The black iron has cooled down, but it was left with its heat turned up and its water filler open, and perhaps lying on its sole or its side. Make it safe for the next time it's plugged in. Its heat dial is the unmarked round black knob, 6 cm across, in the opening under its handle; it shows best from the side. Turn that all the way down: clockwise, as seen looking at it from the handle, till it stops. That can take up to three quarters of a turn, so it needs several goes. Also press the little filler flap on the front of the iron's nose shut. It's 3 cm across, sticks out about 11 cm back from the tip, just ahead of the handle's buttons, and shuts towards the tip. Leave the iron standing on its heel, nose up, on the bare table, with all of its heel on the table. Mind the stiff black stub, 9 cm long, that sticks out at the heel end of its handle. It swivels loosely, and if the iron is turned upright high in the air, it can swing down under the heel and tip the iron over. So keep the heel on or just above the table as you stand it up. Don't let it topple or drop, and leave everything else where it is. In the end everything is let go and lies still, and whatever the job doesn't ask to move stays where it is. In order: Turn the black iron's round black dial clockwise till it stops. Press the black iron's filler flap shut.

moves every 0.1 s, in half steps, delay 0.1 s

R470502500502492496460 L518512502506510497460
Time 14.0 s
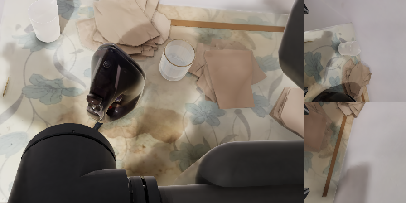C565 R625643355470557576593499537107e630640242 L440645312523556580596501471107e484633210

R437506502505486493460 L534522504513522494460
R400512493509476489460 L552540505518532488460e497484477
R379516486512470487468 L562548506522540489460e481480475
R372526473511468489480e526478457 L564556502520542488460
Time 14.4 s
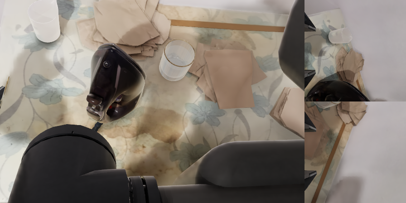C565 R608644355464554576586488549055e630639238 L450650315544542579587503450052e484632209

R373526466511468491491e535474460 L566554504520542486460
R379532454509470493500 L537532507511524491464e466492500
R379534452511470495500 L509510505502506496477e460476481
R382540446510472497500 L503504494498502502493
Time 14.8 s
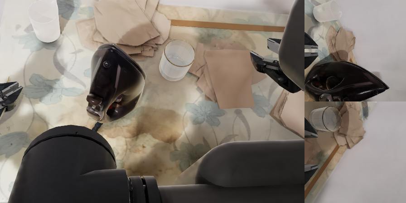C565 R586647349452549573575479563047e634635232 L458656316560531574577503436004e480631209

R385540441510472499500 L502506496
R385542437510472501500e524484489 Le476480485
R389544437508474503500e518492498 Le468474482
R391546436508476503500 L503504494
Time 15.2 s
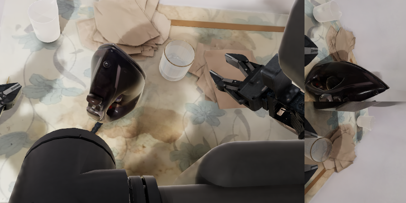C565 R563654339439542568562472573047e637632228 L459656316560532573577503436000e476628206

R393544436507476505500
R393544436507476505500
R395544440507478505500 Le472476486
R393544440505478509500 Le468474486
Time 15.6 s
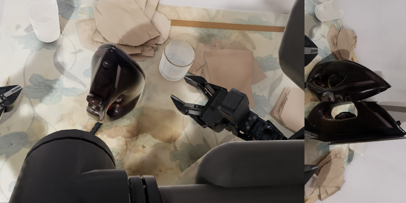C565 R541662326427535559550468581047e636633229 L459656315560532573577503436000e475626205

R393544442505480509500 L501506496
R394546444505482509500
R394546446505480511500
R417538459503484508500e471522541 Le479482491
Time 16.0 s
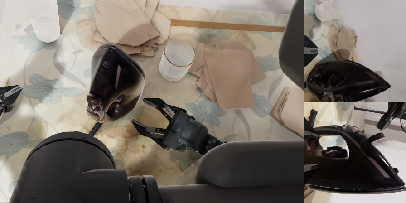C565 R520671314417528549540468586047e630637233 L459657315560532573576503435000e472624204

R437528472501490504500 Le477482491
R465512487502494502500 L501502496
R488502496
hold
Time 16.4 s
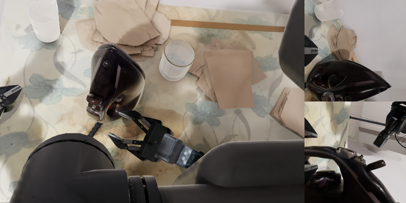C565 R509676309414525544536469588047e626640238 L459657315560532573576503435000e469622203

hold
hold
hold
hold
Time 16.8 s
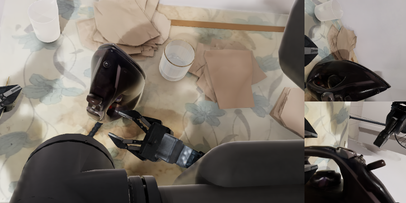C565 R509676309413524544536468588047e625640238 L459657315560532573576503436000e469622203

hold
R483508508500498500500
R466518514500494498500
R449516520
R444512525e463518554
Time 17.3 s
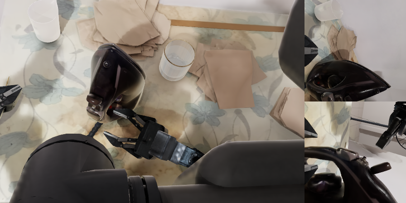C565 R505679311413525542534468589047e623641242 L459657315560532573576503436000e469622203

R457506521e479512552
R472504515
R485502506502498500460
R494500501500500500460
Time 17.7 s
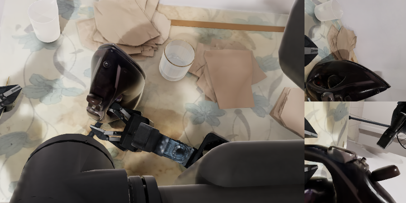C565 R498680314413525542533468589040e618644249 L459657315560532573576503436000e469622203

R498498500500500500466
R499500496500500500477
R499500496500500500477
R499500496500498500477
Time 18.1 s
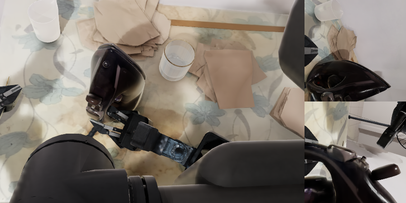C565 R498680315413525542533468589024e618644250 L459657315560532573576503436000e469622203

R499500496
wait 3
R501500496500494500490 L520514503506512497500
R502500496500488500490 L538526505515524494500
R510500497500480500490 L557542511522536489500
R514500500500472500490e539500559 L569548515526546487500
R519500507502472500490e538498567 L572552517526548485500
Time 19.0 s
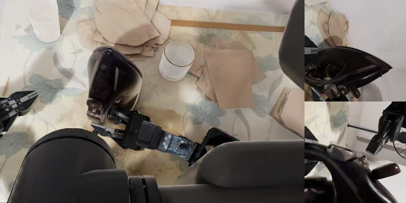C565 R498680312408525531523469592024e620644253 L468663315576520561561508421000e468628212

R519500510504472501490 L572550521528546485500
R517498512502480500490 L561542524522536489500
R514500516502488498490 L553530525515526492500e491520584
R508500513 L551520529509512495500e486506547
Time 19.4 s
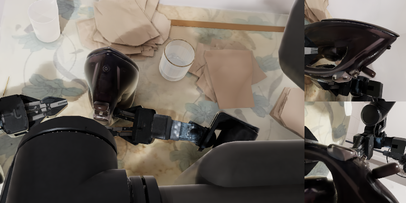C565 R501680312404524514506469595024e625643263 L482672317593504537536519409000e468637231

R504498513 L553518529
R504498513e508498517 L544512520
R505500511e508496517 L532506516
R503500510 L517502510e493498507
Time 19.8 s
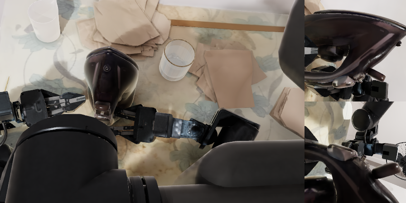C565 R501680312404524512504469595024e626643265 L491675322594503534533520408000e468638237

R503500508 L507500505e487496504
R503498508
R503500508
R501500506
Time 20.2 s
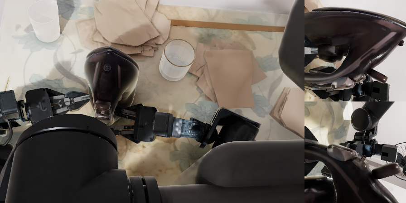C565 R501680312404524512504469595024e626643266 L492675322594502534533520408000e467638237

hold
hold
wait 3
R500500498500500500506 L510520501500502500506
L522540503
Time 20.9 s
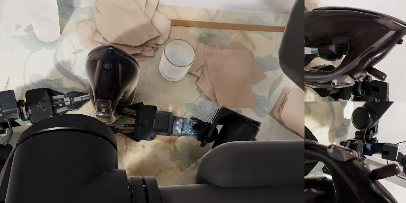C565 R502680313404524513505468595024e627643266 L492676323594503534533521408000e468638238

L552540505
L572530505e523510513
L551506509e504502502
L525488509
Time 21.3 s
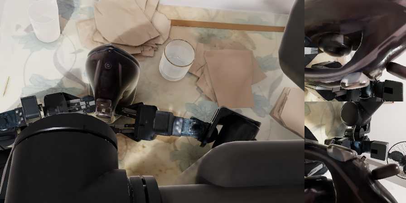C565 R502680313404524513505468595024e627643266 L502682324594502534533520408000e471640241

L495484507
R499500496e504498513 L479484505
R497500494e504498513 L473480505
R497500494 L475476503
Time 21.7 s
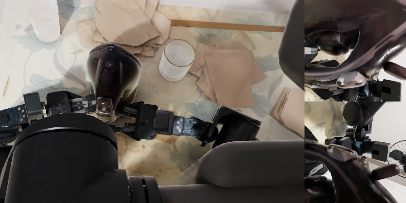C565 R502680314404525514506468595024e627642267 L502681324595503532531519407000e469639241

R499500494 L482472500
R499500496 L486470498
R499500496 L494468497
R499500496 L499468496
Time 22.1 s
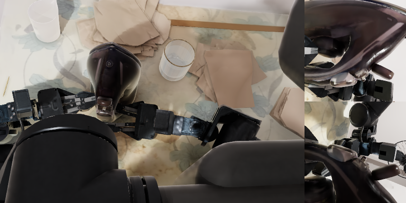C565 R502680314404525514505468595024e627642268 L498677323594503533531520407000e466638238

R499500496 L502466496
R499500496 L502468496
R499500496 L503468494
R499500496 L505468495
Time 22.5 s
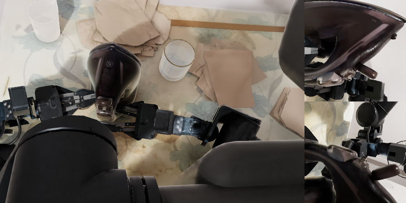C565 R502680314404525514506468595024e628642268 L498671322594503533532520407000e464636233

R499500496e505498511 L493480489
R499500496e505498511 L480492483
L466532496
L460566513
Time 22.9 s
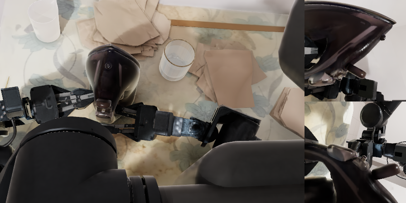C565 R502680313404525513505468595024e628642269 L496669320594502533532521407000e463634231

R501500504 L477544519
L496510514
hold
hold
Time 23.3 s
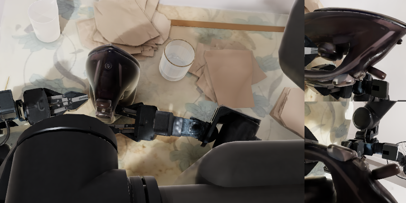C565 R502680313404525513505468595024e628642269 L491675322594503533532520408000e464637238

hold
L516520502
L532540504
L556540503
L572530505
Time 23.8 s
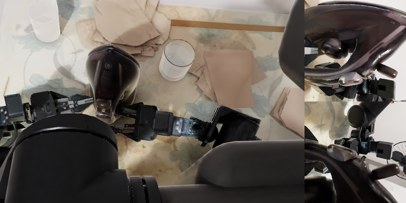C565 R502680313404525513505468595024e628642269 L496680323594503533532521408000e467639240

L551506509
L523484513
L495484509e482494502
L481488506e481494508
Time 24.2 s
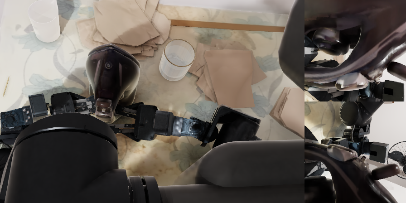C565 R502680313404525513505468595024e628642269 L504682324594503533532519407000e471640241

L475486505
L477484505
L479480503
L482476502
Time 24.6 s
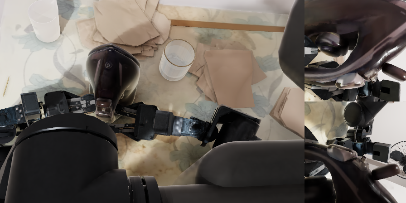C565 R502680313404525513505468595024e628642270 L501681324595503532531519407000e468639240

Re505498511 L478486497
Re505498511 L473498492
L465490491
L458474495
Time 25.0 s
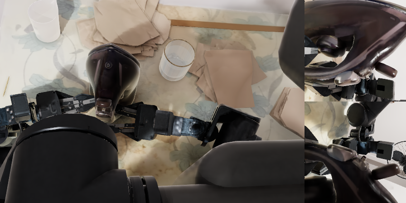C565 R502680314404525513505468595024e628642270 L496678322594502533532520408000e466638239

L472480496
L493496495
L501502496
Le492496503
